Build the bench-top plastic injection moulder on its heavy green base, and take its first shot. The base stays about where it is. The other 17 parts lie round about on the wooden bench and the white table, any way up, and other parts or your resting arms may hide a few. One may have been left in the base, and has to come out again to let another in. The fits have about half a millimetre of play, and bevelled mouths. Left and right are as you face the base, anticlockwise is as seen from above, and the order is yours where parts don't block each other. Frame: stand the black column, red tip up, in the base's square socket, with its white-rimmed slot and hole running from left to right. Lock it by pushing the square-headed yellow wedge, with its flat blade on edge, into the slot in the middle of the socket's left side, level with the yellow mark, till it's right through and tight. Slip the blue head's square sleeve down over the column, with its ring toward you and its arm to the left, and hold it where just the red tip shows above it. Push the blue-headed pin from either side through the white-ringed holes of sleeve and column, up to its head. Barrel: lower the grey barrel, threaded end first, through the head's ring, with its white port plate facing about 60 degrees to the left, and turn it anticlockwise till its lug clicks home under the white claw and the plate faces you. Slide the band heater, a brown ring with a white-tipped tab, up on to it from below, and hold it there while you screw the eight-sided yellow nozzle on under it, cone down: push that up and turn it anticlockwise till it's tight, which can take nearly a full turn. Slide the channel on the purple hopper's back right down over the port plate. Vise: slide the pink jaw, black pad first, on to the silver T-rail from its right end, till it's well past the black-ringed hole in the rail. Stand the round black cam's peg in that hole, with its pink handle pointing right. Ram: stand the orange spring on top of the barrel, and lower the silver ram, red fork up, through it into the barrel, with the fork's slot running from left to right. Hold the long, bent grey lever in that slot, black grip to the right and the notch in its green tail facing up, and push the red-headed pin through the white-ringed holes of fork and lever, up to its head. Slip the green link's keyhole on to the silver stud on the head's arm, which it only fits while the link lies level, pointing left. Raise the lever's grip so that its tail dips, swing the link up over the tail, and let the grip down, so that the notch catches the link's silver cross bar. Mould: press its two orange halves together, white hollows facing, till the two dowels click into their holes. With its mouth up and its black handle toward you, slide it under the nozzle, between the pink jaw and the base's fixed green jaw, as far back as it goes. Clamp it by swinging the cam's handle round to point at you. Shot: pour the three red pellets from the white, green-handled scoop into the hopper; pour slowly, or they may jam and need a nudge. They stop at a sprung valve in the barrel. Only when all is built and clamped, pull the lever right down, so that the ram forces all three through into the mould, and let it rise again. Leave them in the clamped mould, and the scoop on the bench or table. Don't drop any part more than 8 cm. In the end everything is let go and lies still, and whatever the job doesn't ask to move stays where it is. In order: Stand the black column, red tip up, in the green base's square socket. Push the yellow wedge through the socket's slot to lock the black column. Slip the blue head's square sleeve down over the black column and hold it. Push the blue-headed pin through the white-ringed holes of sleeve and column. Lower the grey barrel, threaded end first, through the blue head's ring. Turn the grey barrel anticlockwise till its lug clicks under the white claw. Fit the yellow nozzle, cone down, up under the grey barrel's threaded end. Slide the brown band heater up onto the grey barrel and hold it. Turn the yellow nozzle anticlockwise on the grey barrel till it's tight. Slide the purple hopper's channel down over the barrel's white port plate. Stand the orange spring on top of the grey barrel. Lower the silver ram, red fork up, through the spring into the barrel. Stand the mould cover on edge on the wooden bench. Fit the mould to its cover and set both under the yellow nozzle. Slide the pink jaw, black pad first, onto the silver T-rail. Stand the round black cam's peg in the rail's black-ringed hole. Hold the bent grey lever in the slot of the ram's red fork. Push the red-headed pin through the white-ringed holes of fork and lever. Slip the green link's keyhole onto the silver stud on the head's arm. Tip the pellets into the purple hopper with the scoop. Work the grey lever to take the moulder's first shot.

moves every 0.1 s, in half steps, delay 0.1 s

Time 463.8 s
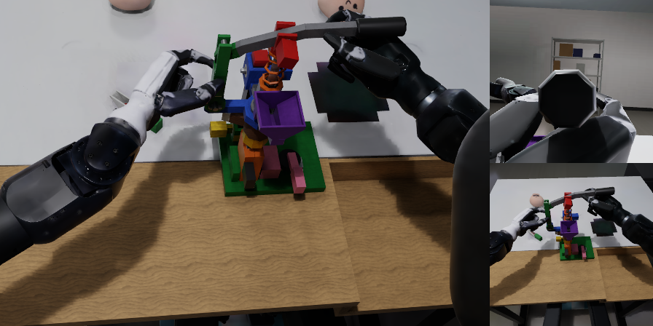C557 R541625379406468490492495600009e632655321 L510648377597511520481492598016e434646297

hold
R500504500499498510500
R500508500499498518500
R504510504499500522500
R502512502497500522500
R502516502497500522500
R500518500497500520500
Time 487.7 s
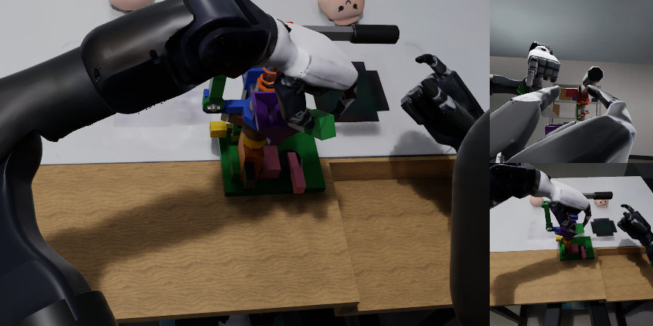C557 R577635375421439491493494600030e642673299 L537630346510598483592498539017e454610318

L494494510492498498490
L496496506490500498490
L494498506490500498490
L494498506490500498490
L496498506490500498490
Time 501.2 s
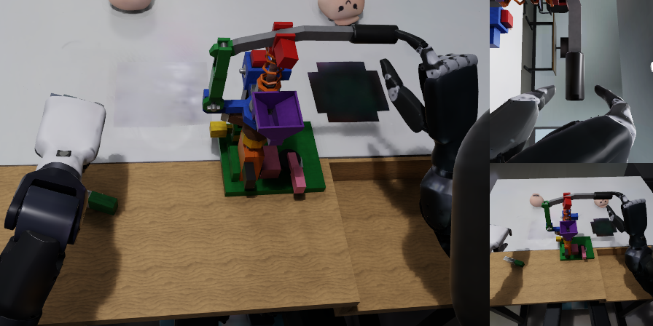C557 R563628376440498580502400498044e624683300 L466673366491592537520465591036e446681277

R485494515e460512504
R485500513
R483500511
R485496511
R487494511
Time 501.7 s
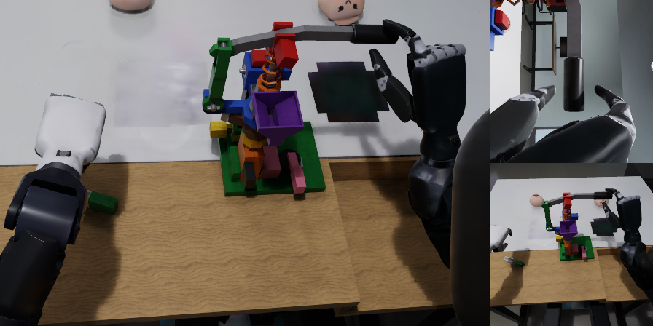C557 R560628379441498580502400499044e618684302 L466673366491592537520465591036e446681277

R487494511e474504505
R492494506e478504501
R496496502
hold
hold
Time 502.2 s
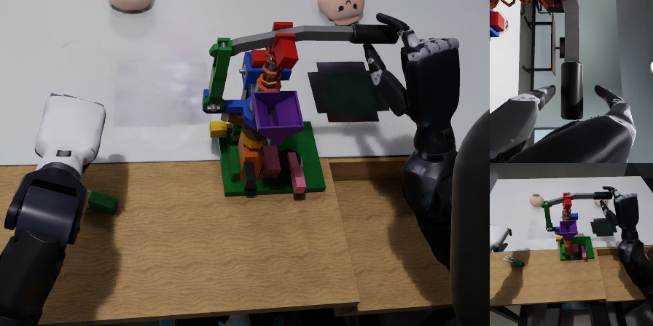C557 R558627381440497580502400498044e615684303 L466673366491592537520465591036e446681277

hold
R500500500500500500460
R500500500500500500460
R500500500500500500475
R500500500500500500482
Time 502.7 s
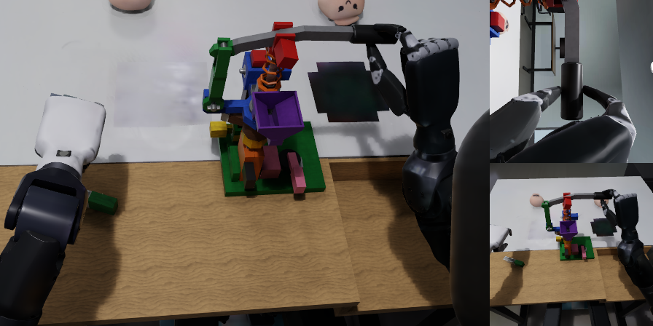C557 R558627381440497580502400498023e614684303 L466673366491592537520465591036e446681277

R500500500500500500482
R500500500500500500482
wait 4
R500518502499500510490
R500536502497498522490
R498548502495498528490
R496554502493498530490
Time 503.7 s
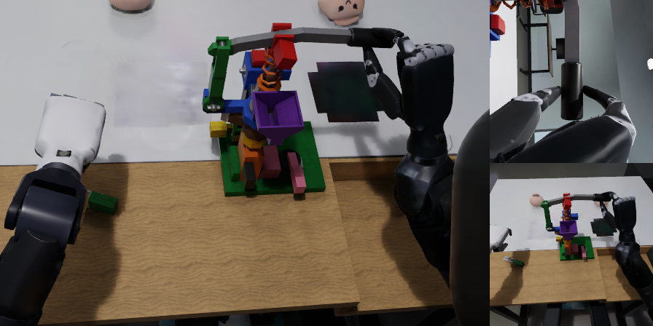C557 R558630381440493580509400498023e611686301 L466673366491592537520465591036e446681277

R494554502493498530490
R492554502493498530490
R490554501493498530490
R488554501492498532490
R488550501493498530490
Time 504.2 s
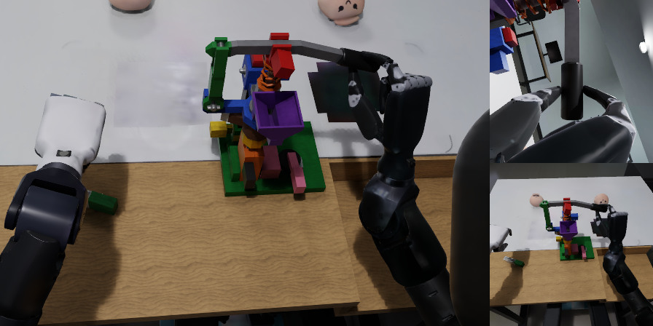C557 R557640382442483580529404500023e603690296 L466673366491592537520465591036e446681277

R486544499493498526490
R488538499493498522490
R490534501493498522490
R490530501495500518490
R490526499495500516490
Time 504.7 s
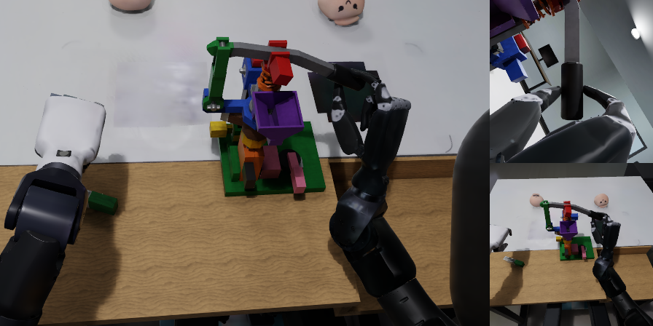C557 R555649382445474580547412504023e594692293 L466673366491592537520465591036e446681277

R492522502495498514490
R496514502498498510490
R496512502498500508490
R496514500498500510490
R494518500497498512490
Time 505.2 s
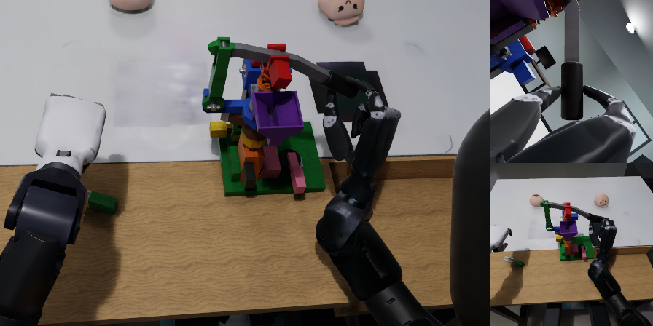C557 R554653382448471580554416505023e589692293 L466673366491592537520465591036e446681277

R494516502498498510490
R496510502498500506490
R496506500
R498504500
hold
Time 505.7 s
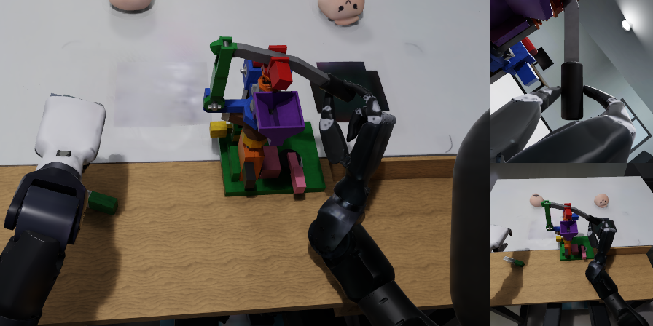C557 R554655382449468580559419505023e587691293 L466673366491592537520465591037e446681277

R498504500
R498504500
R500504500
hold
hold
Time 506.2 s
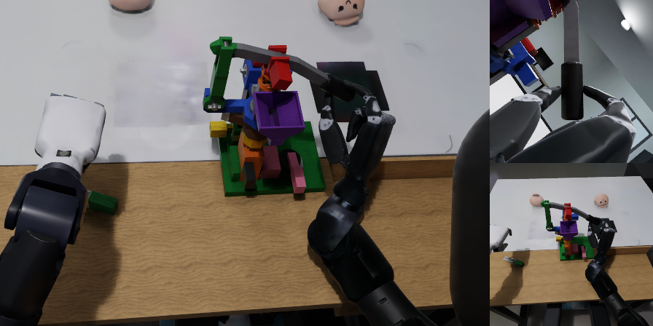C557 R554655382450468580559420505023e587691293 L466673366491592537520465591037e446681277

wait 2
R496508500498500504490
R494514500498500508490
R494512502498498506490
R494512504
R496510504
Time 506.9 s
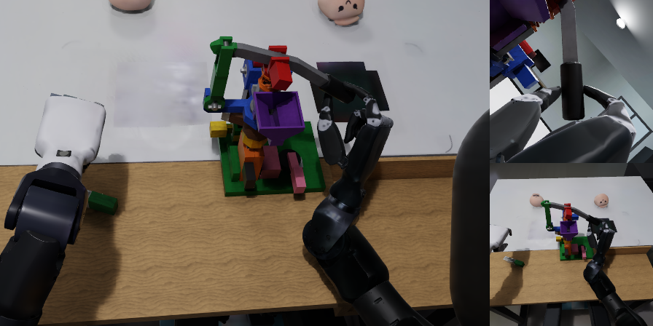C557 R553655381451465580563423505024e585691293 L466673366491592537520465591037e446681277

R496510504
R496512502
R496512502
R496512504
R496512504
R496512502
R496512502
R496512502
R496512502
R496512502
R496512502
R504490502499500484490
R510470502500502470490
R518454501504502462490
R526448499508504462490
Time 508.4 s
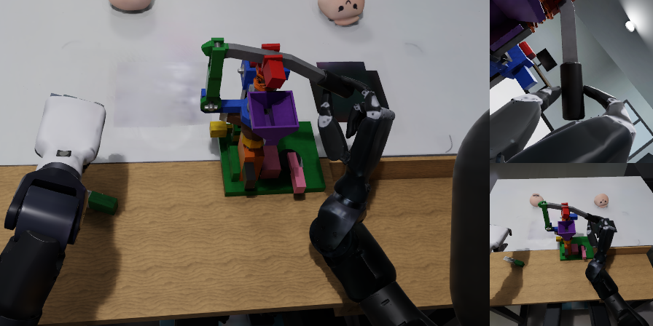C557 R552652381447471579556417507024e589691293 L466673366491592537520465591037e446681277

R526446499508504462490
R522446499508504462490
R520442499510504460490
R518442501510504460490
R516440501510504460490
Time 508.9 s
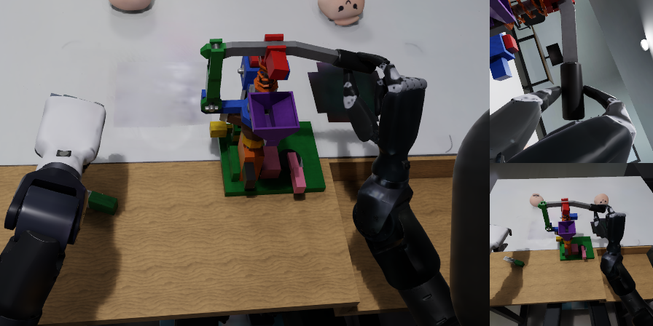C557 R555639381441483579531405503024e601690296 L466673366491592537520465591037e446681277

R514440501508504460490
R512442501508504464490
R512446501510504468490
R510466501509504478490
R510482501507504488490
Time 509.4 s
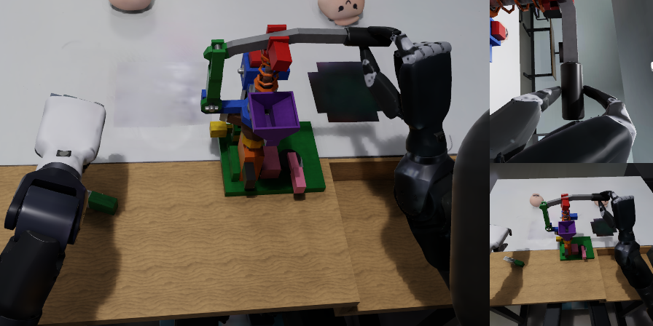C557 R556628381438496579506400499024e612685302 L466673366491592537520465591037e446681277

R506496502502504494490
R504498502
R504498502
R504496500
R504498500
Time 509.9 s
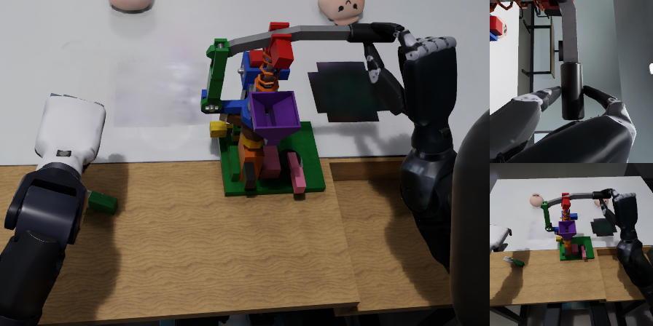C557 R557626381439497579503400498024e614684303 L466673366491592537520465591037e446681277

hold
hold
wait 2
R502500502500500500530
R500500502500500500530
R500500500500500500520
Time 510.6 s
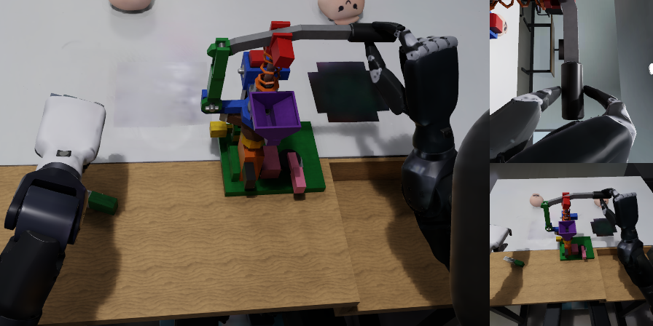C557 R557626381440497580502400497024e614684303 L466673366491592537520465591037e446681277

R500494496502498502506
R500496498
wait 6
R511492483
R524484467
R532480458
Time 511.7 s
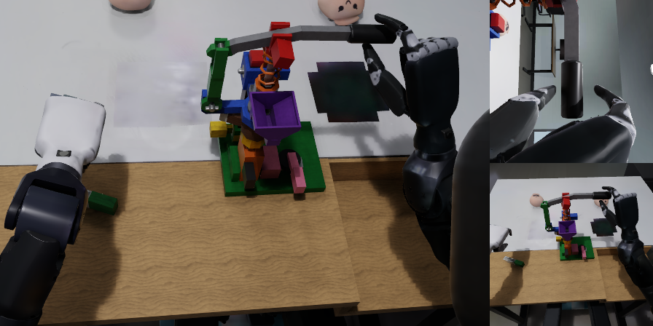C557 R558626379439497579502400498043e615684302 L466673366491592537520465591037e446681277

R538484460
R547512474490502501500e520520459
R555536491484502505500e514524453
R544544498484502505500
R530544502484502503500
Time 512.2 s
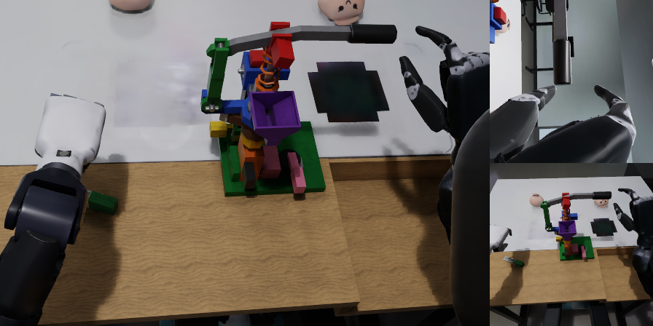C557 R568624373440498580505400501043e620687296 L466673366491592537520465591037e446681277

R528534503488500503500
R524530505490500503500
R520524505492502502500
R516520503494502500500
R514516503494500502500e495508486
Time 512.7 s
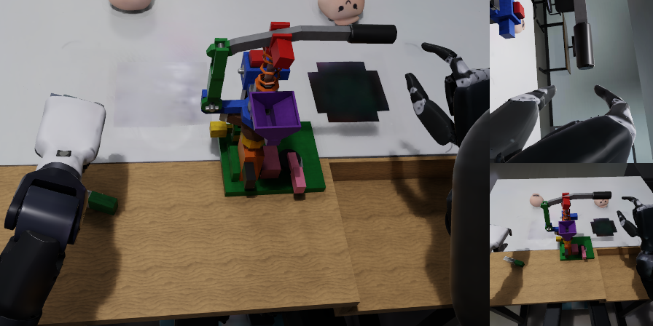C557 R573632374440504580508401511043e623689291 L466673366491592537520465591037e446681277

R514516503494500502500e493508488
R510516502494500502500
R506518500494500502500
R506514502
R504508502
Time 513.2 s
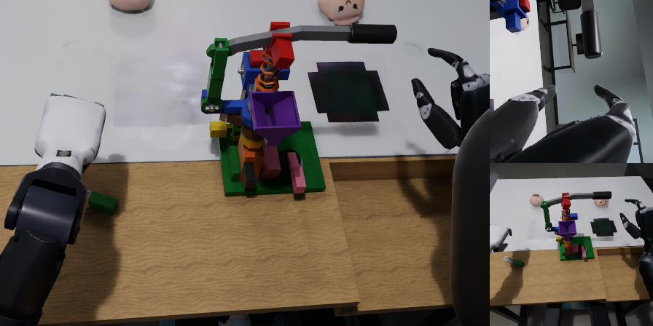C557 R577635374441507580509401515043e623690289 L466673366491592537520465591037e446681277

hold
hold
hold
hold
hold
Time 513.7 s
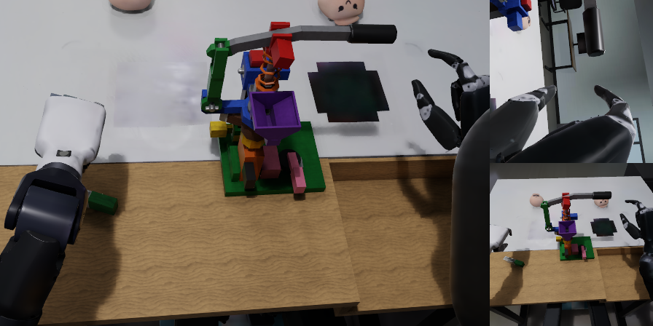C557 R577635375441507580509402515043e623690288 L466673366491592537520465591037e446681277

hold
hold
hold
hold
hold
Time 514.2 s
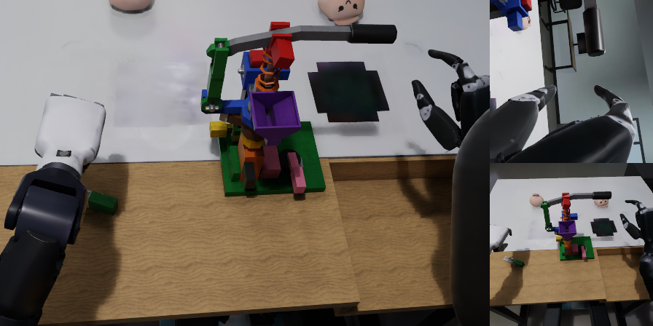C557 R577635375441507580509402515043e623690288 L466673366491592537520465591037e446681277

hold
hold
hold
hold
hold
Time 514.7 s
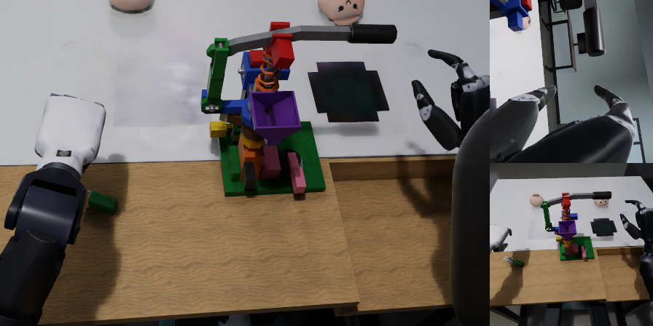C557 R577635375441507580509402515043e623690288 L466673366491592537520465591037e446681277

done
